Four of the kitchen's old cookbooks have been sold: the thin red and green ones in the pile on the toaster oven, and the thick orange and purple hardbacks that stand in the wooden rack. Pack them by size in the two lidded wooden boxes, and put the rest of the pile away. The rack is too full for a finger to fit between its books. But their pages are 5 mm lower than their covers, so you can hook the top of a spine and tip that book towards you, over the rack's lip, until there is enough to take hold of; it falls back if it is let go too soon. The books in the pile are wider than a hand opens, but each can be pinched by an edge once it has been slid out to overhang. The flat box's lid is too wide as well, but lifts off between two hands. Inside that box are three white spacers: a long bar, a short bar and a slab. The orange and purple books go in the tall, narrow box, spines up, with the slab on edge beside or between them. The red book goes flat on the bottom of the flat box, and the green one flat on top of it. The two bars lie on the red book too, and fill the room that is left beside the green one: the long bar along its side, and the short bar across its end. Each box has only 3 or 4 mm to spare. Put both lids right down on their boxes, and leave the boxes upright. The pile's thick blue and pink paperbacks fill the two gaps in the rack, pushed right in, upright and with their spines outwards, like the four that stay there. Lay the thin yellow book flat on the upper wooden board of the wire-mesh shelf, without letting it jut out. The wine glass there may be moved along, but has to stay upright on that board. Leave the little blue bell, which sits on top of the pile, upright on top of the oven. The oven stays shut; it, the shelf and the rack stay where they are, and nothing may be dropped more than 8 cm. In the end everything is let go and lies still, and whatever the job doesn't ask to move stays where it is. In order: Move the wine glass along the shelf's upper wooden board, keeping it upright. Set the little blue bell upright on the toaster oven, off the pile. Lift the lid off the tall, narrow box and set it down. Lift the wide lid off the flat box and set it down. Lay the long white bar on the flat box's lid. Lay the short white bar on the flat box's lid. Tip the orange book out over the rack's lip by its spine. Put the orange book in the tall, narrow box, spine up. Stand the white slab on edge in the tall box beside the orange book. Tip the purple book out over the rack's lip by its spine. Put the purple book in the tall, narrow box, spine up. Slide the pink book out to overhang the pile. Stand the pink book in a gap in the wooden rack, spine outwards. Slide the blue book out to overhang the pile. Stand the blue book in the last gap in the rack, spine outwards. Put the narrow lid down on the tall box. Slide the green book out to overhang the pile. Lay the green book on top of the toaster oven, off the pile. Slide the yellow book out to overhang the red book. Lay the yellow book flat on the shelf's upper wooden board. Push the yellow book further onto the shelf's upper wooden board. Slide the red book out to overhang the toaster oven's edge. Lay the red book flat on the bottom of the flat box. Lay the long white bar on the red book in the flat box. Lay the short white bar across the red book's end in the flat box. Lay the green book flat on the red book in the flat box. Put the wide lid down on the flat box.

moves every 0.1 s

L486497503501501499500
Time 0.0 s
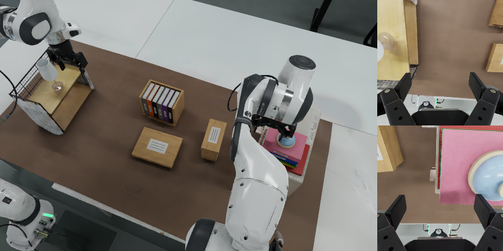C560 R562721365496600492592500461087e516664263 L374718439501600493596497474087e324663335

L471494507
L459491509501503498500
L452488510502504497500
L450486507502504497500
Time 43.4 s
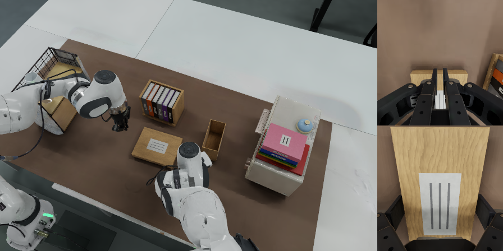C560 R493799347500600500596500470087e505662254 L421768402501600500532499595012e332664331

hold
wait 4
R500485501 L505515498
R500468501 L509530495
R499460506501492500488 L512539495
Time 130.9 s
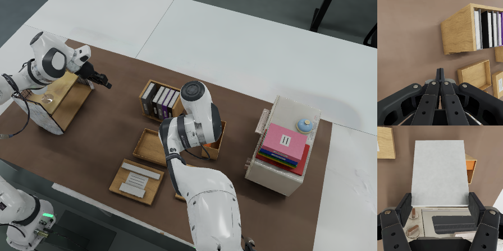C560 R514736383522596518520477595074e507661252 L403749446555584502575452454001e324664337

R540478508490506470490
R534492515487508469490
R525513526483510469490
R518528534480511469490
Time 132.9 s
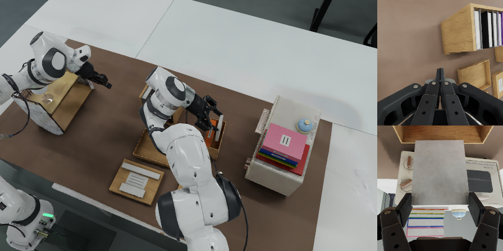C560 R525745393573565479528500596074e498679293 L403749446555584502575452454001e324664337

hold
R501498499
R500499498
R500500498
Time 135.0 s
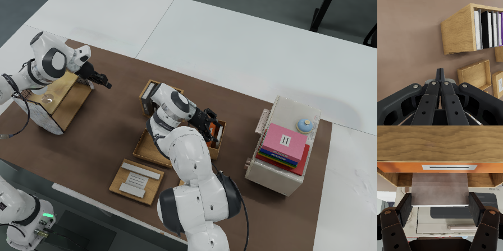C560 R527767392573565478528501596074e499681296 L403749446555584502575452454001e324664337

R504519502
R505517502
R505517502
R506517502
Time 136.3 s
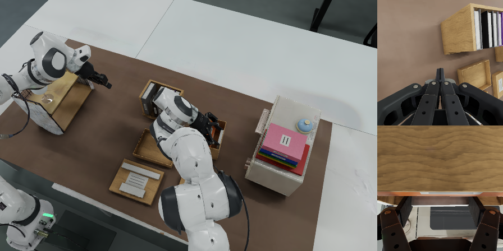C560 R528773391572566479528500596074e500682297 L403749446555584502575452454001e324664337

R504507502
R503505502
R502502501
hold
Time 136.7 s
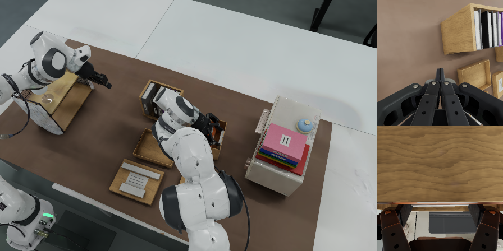C560 R529775392572566479528500596074e500683298 L403749446555584502575452454001e324664337

hold
hold
R500499500500500500514
R500499500500500500514
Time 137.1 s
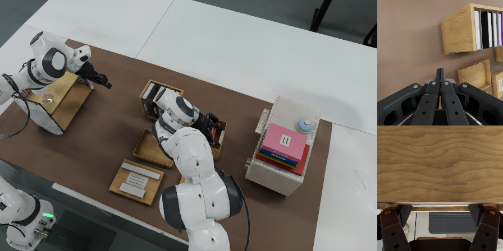C560 R529775392572566479528500596076e500683298 L403749446555584502575452454001e324664337

R500499500500500500514
R499499500500500500508
hold
R498499500
R498499500
R498499500
R498499500
R498499500
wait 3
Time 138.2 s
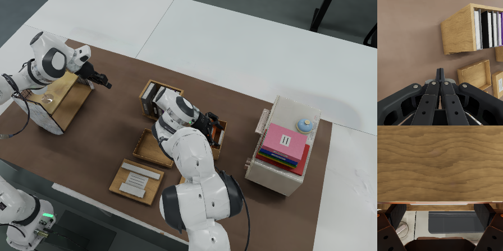C560 R530775392572566479528500596087e501683298 L403749446555584502575452454001e324664337

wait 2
R499489499 L522501494500501499498
R499478499 L544503489501501498498
R496469499499498499500 L563504486501501496498
R492464499499495499500 L575505486501499495498
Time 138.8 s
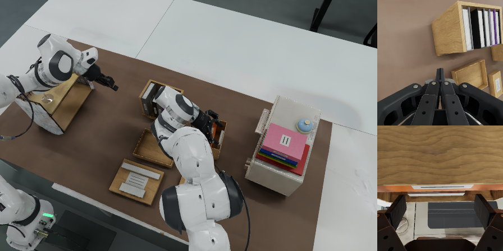C560 R529771393572566480528498596087e500682297 L413750442556583501573451452001e327664337

R477468501499486496492 L577506487501499495498
R464474504499477493492 L575506488501498495498
R448482505499468489483 L574504489502498495498
R438490506499461487490 L574503490502498495498
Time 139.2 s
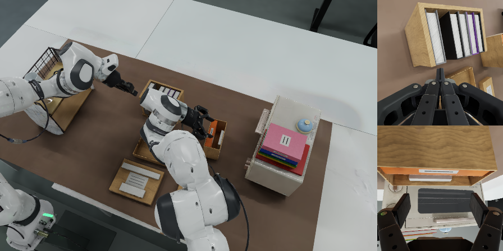C560 R518763397579561497507496600074e497678292 L435751436559581502570450450001e334666340

R434496506500458486484 L574502490502498495498
R435499505500458486493 L574501490501498495498
R438503505502458486490 L566501492501498495498
R440506506503459487500 L558500495500498495498
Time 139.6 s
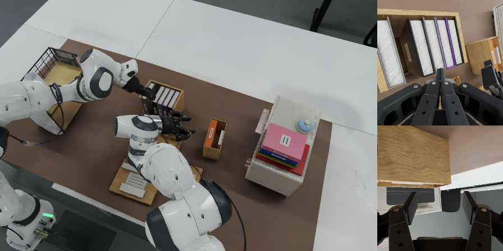C560 R495763402581549533464495593060e492675286 L456752431561579503568449448001e341669343

R441511506505460487495 L544500498500497495498
R441515505507461487500 L534499500500497496498
R440518505508462488500 L524498502500497496498
R439521505509462488500 L517497502500497497498
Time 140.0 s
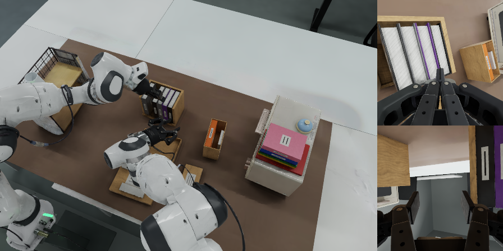C560 R475767407565534568429496570057e489674283 L465753430563578503567448447001e346671345

R446520505507467490500 L511496503500497497498
R453519505506471491500 L507496503499497498498
R465517505504479494500 L505496502499497498498
R473515505503484495500 L505497502499497498498
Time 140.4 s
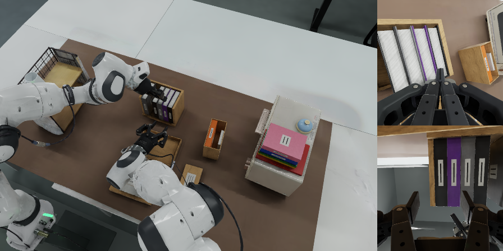C560 R461771408545524586412499547057e488675284 L466753430563577504567448447001e347672346

R483512504502489497500 L504498501499497498498
R488510503501492498500 L504498501499497498498
R494508502501495499500 L504498501499498498498
R497506501500497499500 L503499501
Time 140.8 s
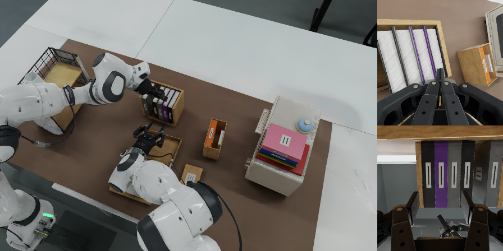C560 R457772409539521590408500540057e487676285 L467752430564577504567447449001e347672346

R499506500 L501499502
R500506500 L500500502
R500506500 L499500502
R500506500
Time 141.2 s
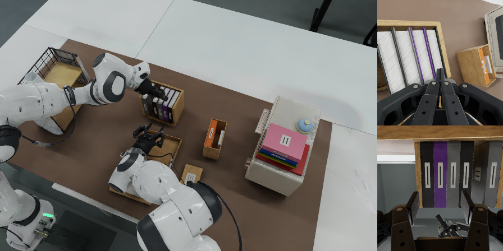C560 R457773409538521590408500539057e487676285 L468752431565576504567446449001e347672346

R501505500
R501504501
hold
hold
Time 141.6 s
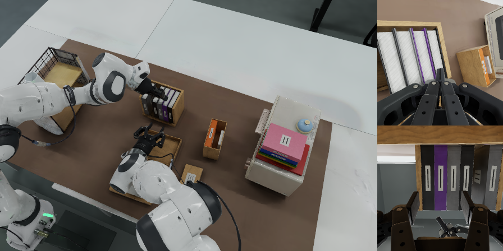C560 R457774409538521590408500539057e487676285 L468752431565576505567446450001e347672346

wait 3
L500507500
L500513500
L499520500
L499524500
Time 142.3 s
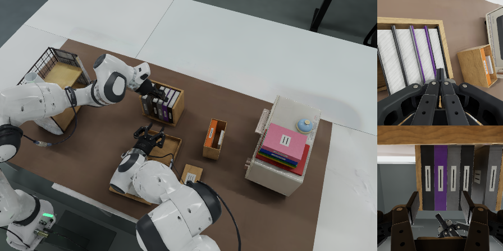C560 R457774409538521590408500539057e487676285 L468755431565576504567445450001e348672347

L498519500
L497512499
L495505495
L493501491
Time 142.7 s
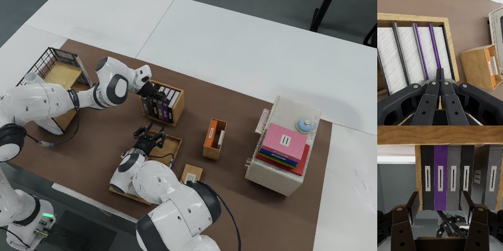C560 R457774409538521590408500539057e487676285 L468759431565576504567445450001e349673348

L491502486
L489502482
L487503476
L485503471
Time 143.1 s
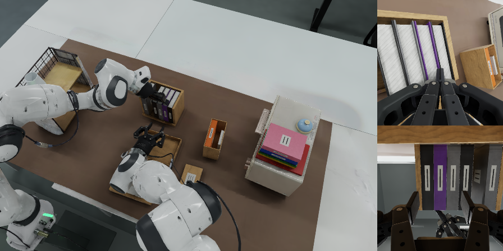C560 R457774409538521590408500539057e487676285 L468759430565575505567445450001e348673347

L483505468
L482506466
L484506472
L485508473
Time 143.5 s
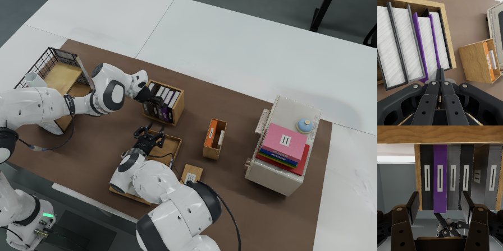C560 R457774409538521590408500539057e487676285 L466759425566575505567445450001e346671344

L486509475
L486509476
L488508479
L488509479
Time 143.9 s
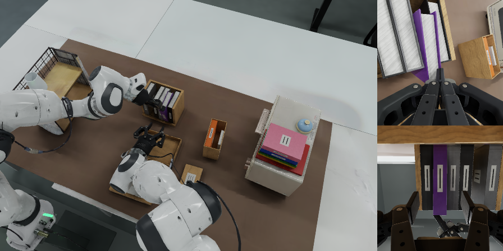C560 R457774409538521590408500539057e487676285 L465759422566575505567445450001e344669342

L488510480
L488510480
L488511479
L488510481
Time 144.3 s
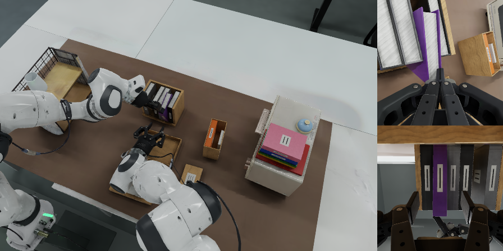C560 R457774409538521590408500539057e487676285 L464760419566575505567445450001e343669341

L489510483
L490509486
L491508488
L492508489
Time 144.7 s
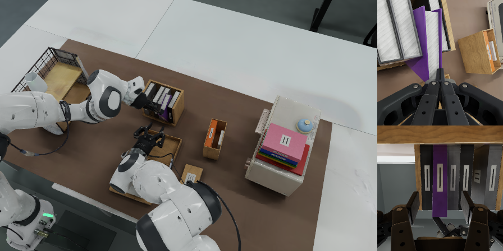C560 R457774409538521590408500539057e487676285 L463760418566575504567445450001e343668340

L492508490
L492507491
L493506493
L495505497
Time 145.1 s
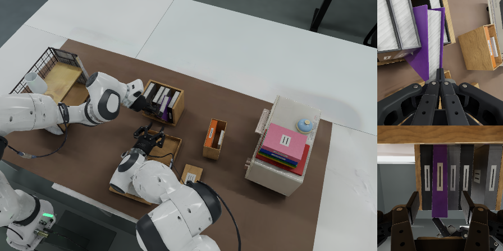C560 R457774409538521590408500539057e487676285 L462761415565576504567446449001e342668339

L497504500
L498503503
L499503504
L499503504
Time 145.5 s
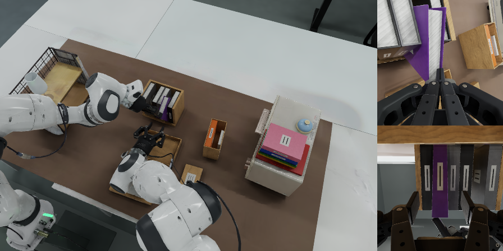C560 R457774409538521590408500539057e487676285 L461761415565576504567446449001e342668339

L499503504
L499503504
L499503504
L499503504
L499503504
L499503503
R504502509 L499503503
R508504518 L499503503
R508505519 L499503503
R509506522 L499503503
R507507522501500499500 L499503504
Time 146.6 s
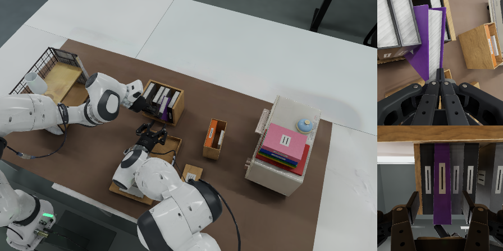C560 R460774413538521590408500539057e487677287 L461761415565576504567446449001e342668339

R506507521 L499503503
R503506516 L499503504
R502505515 L499503503
R502504513 L499503503
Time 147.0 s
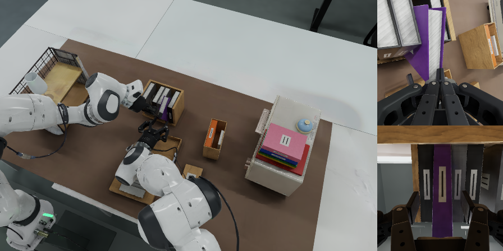C560 R461776418539520590408500540057e487679290 L461761415565576504567446449001e342668339

R502503513 L499503503
R503503513 L499503503
R503503512 L499503504
R503503512 L499503504
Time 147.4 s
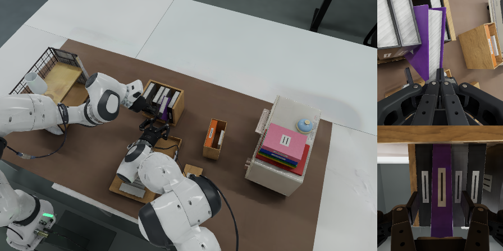C560 R462776420539520590408500540057e487680291 L461761415565576504567446449001e342668339

R502503510 L499503503
R501502507 L499503503
R500502505 L499503504
R499501504 L499503503
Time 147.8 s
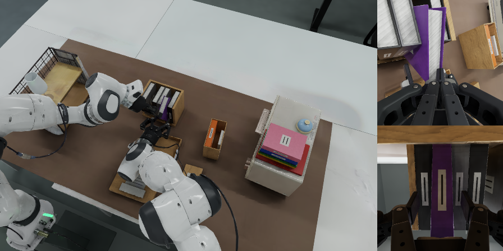C560 R463777422539520590408500540057e487681292 L461761415565576504567446449001e342668339

R499501503 L499503503
R499501503 L499503503
R499501503 L499503503
R500501502 L499503503
L499503503
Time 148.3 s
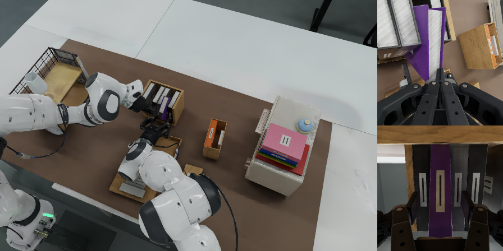C560 R463777422538520590408500539057e487682293 L461761415565576504567446449001e342668339

L499503503
L499503503
L499503503
L499503503
R500499500500500500460 L499503503
R500499500500500500460 L499503503
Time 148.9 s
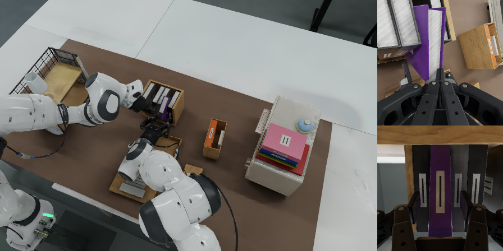C560 R463777423538520590408500539047e487682293 L461761415565576504567446449001e342668339

R500499500500500500460 L499503503
R500500499500500500460 L499503503
R500500499500500500473 L499503503
R500500499500500500473 L499503503
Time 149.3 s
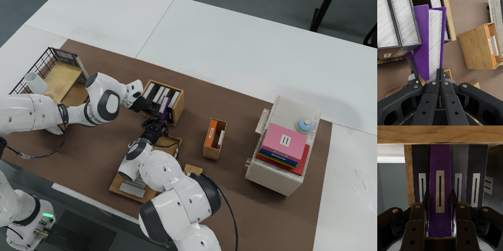C560 R463777423538520590408500539027e487682293 L461761415565576504567446449001e341667339

R500500499500500500473 L499503503
L499503503
L499503503
L499503503
L499503503
L499503503
L499503503
L499503503
L499503503
L499503503
L499503503
L499503503
L499503503
L499503503
L499503503
L499503503
L499503503
L499503503
R499500499 L493490505
R499500500 L487477507
R498500500 L473472514500499502499
R497500500 L461467519
R497494499 L446470526499499503499
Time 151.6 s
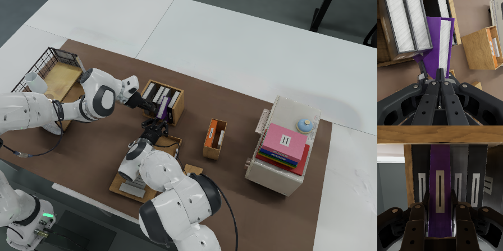C560 R463777423538520590408500539027e487682293 L455758420564577505568447449001e338666338

R496488499 L437475528497499504499
R494473494 L434478528497500505499
R493458490 L434480528497500505499
R489440481 L436481527498501504499
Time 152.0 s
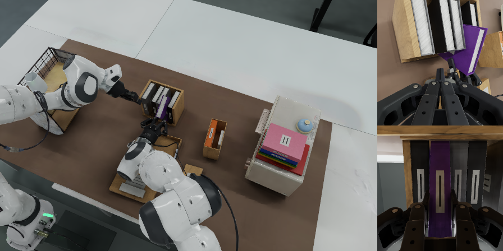C560 R461774422538520590408501539027e487680291 L435756430561579504571448453001e332665336

R488426472 L437481527498501504499
R488419465 L437481528499501505499
R490418461 L436481528499501505499
R499425461502502503490 L444480525499501505499
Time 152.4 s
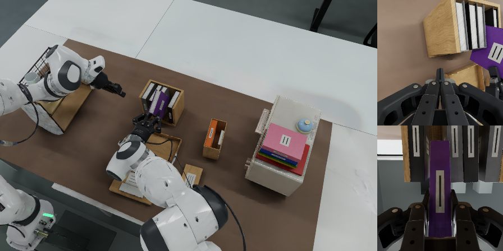C560 R456755415537520591408500538027e490672280 L416755439558581503573449455001e327664336

R507433463502505506490 L453480523499501504499
R528451469505511514490 L466480518499502503499
R544465475507515520490 L475481515500502503499
R560478480510520527490 L484483511500502503499
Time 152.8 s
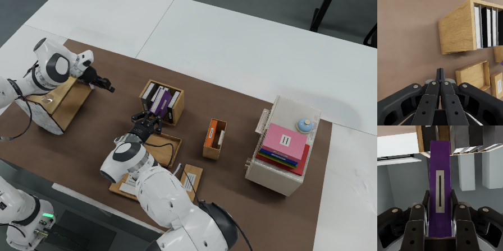C560 R461742407542522588412487546027e494666268 L405753444557582502574450456001e325664336

R571486484512523531490 L489484509500502503499
R577489486513525534490 L494485506
R577488486514526535490 L496486505
R574487486514526535490 L497487505
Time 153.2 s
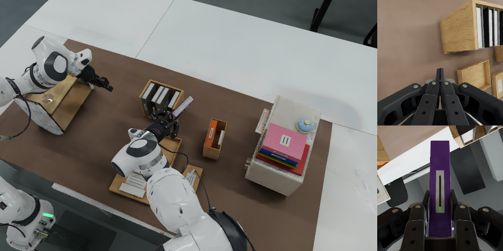C560 R482742405555528579434457562027e498664264 L404753444556583502574450456001e325664337

R570487485514525536490 L497487505
R565487486515525536490 L497487505
R561487486515525536490 L498488505
R554487486515525535490 L499492504
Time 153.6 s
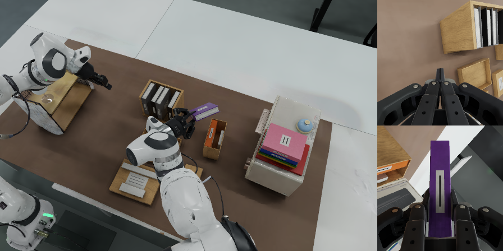C560 R502742402562539568470432567027e502663261 L402750446555583501574452453001e324664337

R549488487515525535490 L501496502
R542489488515526535490
R537489490515526534490 L502502499
R531489493515527534490 L501503500
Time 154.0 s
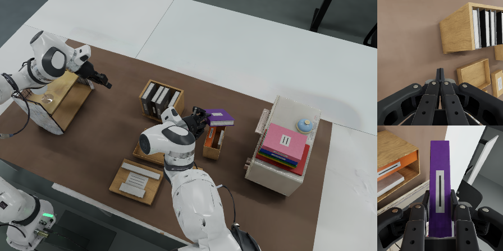C560 R515743399563553557511421560027e504662258 L403749446555584501574452454001e325664337

R526488496516527534490 L500503500
R520488498516527534490 L499502501
R516488499516527533490 L500502501
R510488499515528533490
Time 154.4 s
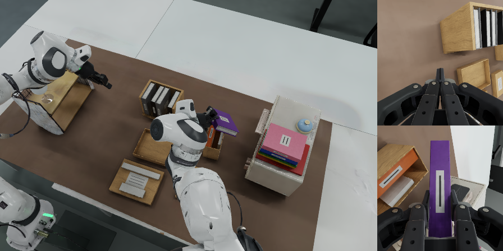C560 R521743398558566548551425542027e506662257 L403749446555584501575452454001e325664337

R506488500515529533490
R503488501515529533490
R502488502515529532490
R502489502515529532490
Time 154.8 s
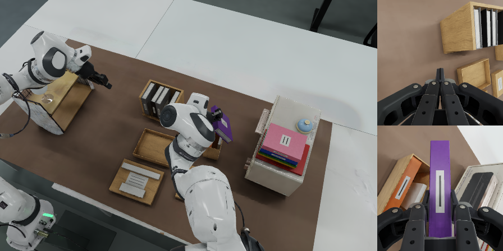C560 R521744397548577541580442515027e507662257 L403750446554584501575452454001e325664337

R502489502515529532490
R501489502514526529490
R501488501513523526490
R501487501510518520490
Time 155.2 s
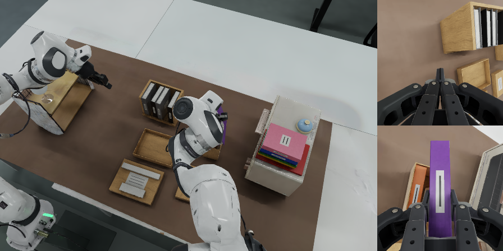C560 R522744397536584540593465489027e508662257 L403750446554584501575452454001e325664337

R500487500509515516490
R500488500507511512490
R499488500506508510490
R499489499505506507490
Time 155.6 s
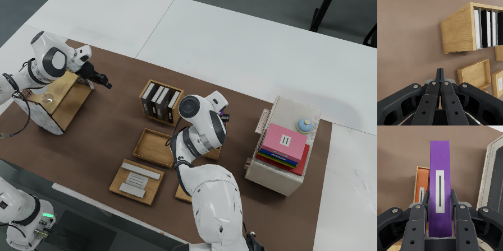C560 R522744398532586540594474480027e508662256 L403749446554584501575452454001e325664337

R500489499504504506490
R499489498504503505490
R500489498503503504490
R500490498503502503490
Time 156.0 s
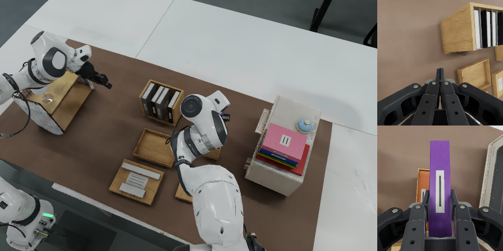C560 R522742398530586541595478476027e508662256 L403749446554584501575452454001e325664337

R500493497502502502490
R499497497
R498501498
R498503500
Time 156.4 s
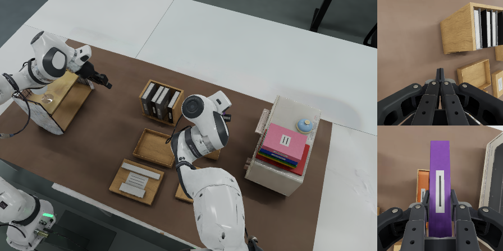C560 R522741397530586542595479475027e508662254 L403749446554584501575452454001e325664337

R498503501
R498501502
R499500502
R499500502
R499500502
R499500502
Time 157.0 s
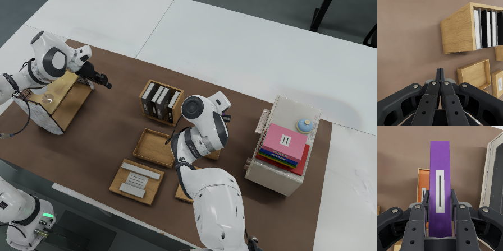C560 R522741397530586542595480475027e508662254 L403749446554584501575452454001e325664337

R500500502
R500500502
R501500502
R501500502
R501505502499499500490
R501509501
R501513501
R500516501
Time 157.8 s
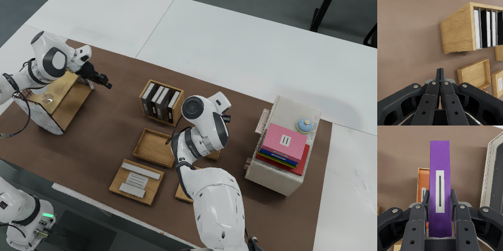C560 R522742397529586542595480475027e509662254 L403749446554584501575452454001e325664337

R500517502
R500516502
R501515502
R501514502
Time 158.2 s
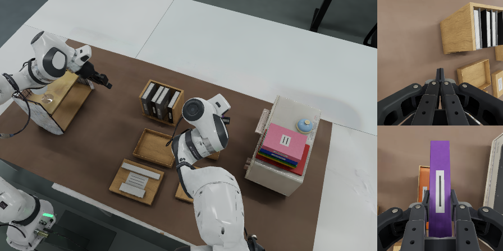C560 R522746397529586541595480476027e508662255 L403749446554584501575452454001e325664337

R502512501
R502509501
R502506501
R503504501
